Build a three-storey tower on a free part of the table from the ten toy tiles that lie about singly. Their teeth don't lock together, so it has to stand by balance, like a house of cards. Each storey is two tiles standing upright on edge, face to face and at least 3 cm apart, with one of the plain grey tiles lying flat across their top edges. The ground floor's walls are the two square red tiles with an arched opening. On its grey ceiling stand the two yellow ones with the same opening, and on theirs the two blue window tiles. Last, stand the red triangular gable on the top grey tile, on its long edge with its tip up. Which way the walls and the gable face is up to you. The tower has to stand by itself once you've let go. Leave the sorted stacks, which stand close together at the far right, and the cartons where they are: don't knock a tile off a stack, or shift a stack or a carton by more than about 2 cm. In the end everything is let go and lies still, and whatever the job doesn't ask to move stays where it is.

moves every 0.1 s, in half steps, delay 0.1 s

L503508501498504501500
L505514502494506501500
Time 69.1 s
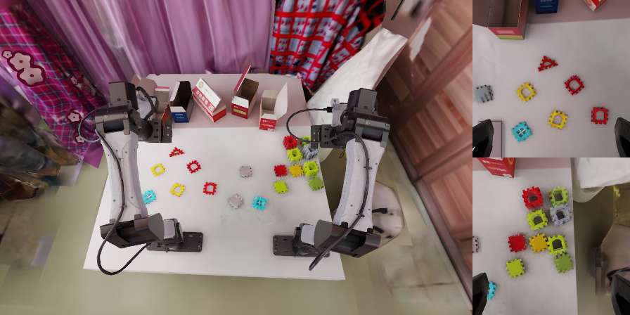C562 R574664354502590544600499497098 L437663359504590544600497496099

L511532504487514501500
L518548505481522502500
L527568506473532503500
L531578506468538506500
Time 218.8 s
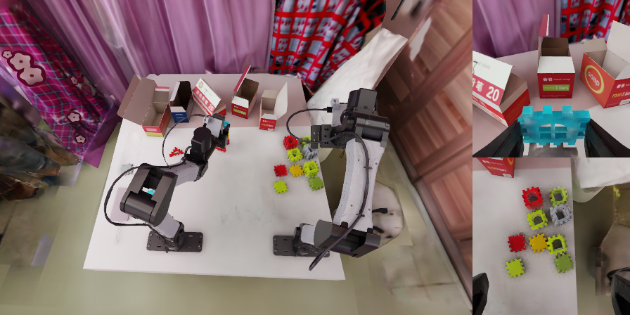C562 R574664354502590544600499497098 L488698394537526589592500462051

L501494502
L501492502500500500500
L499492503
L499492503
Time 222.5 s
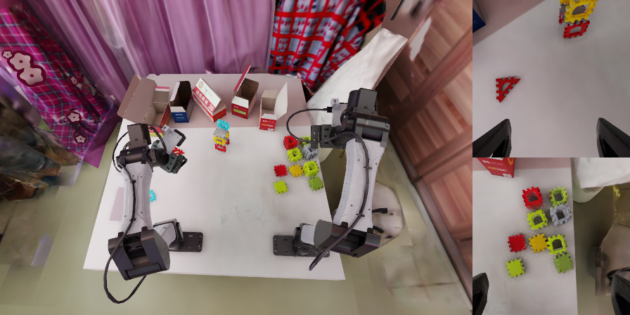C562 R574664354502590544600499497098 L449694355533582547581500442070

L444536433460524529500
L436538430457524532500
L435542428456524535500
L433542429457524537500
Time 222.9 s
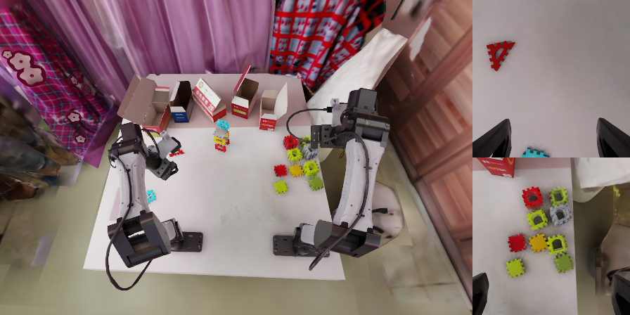C562 R574664354502590544600499497098 L440700348525593528576499435070

L433544433458524538500
L431544439457522541500
L431548443458520543500
L431552443458520543500
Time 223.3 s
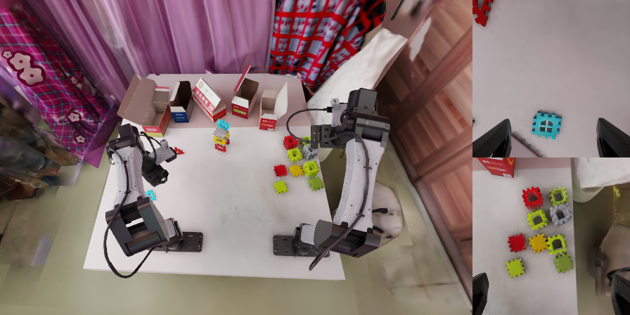C562 R574664354502590544600499497098 L430707342509599509568501427070

L433556442460518542500
L435554448461518541500
L452538460472512530500
L462534469478510525500
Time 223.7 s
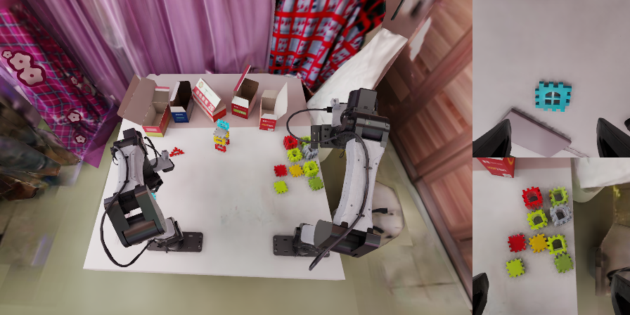C562 R574664354502590544600499497098 L420715336489599491562500421070

L471534474483508521500
L477538473483508516500
L484528479487506510500
L490524483490504507500
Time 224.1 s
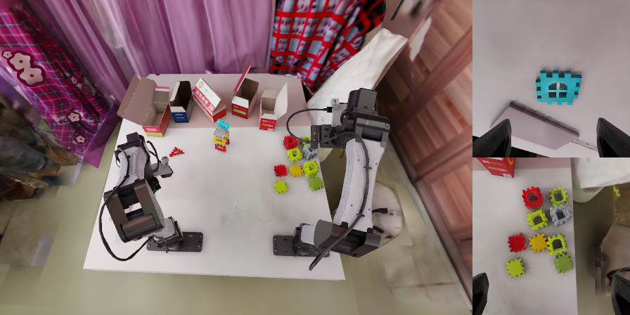C562 R574664354502590544600499497098 L416721334480597486559500419070

L495522485492502506500
L500524480491502504500
L502524479490502502500
L503520481492500501500
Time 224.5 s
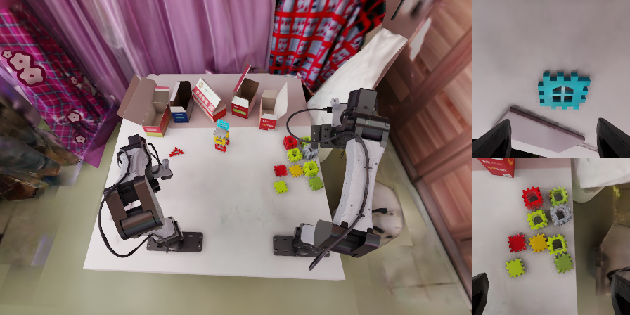C562 R574664354502590544600499497098 L414724334477596485558502418070

L503520481494500501500
L504522481493500499500
L504518481491500500500
L505512482491502500500
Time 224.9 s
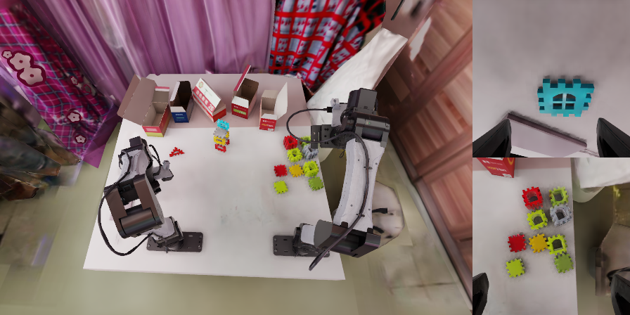C562 R574664354502590544600499497098 L414726334476596485558502418070

L505508482491500500500
L506504480493500499500
L507504477491500500500
L507504477490500498500
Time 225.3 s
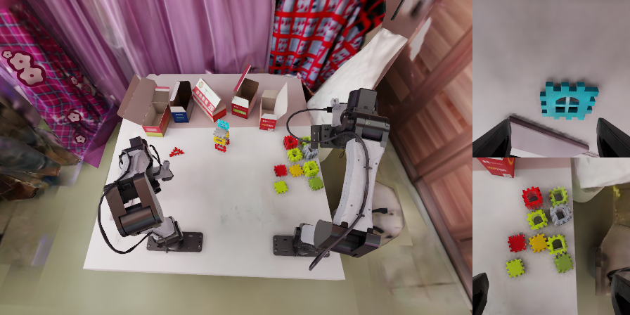C562 R574664354502590544600499497098 L413727335475596486558503418070

L507504477490500498500
L507504477490500498500
L508504479490500498500
L508504479490500498500
L508504479490500498500
L508502479493500499500
L508502479493500499500
L508502479493500499500
